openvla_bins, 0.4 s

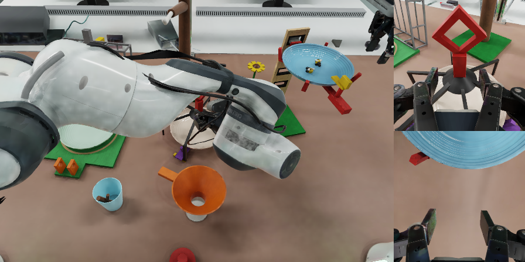R 503 -216 711, -2 64 77, -12 -76 63, 54. L 27 -64 793, -47 -38 80, 87 -36 35, 53. Camera 728, 3 -65 -76

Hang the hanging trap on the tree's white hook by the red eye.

128 128 128 128 128 128 163 122 123 138 128 128 128 159
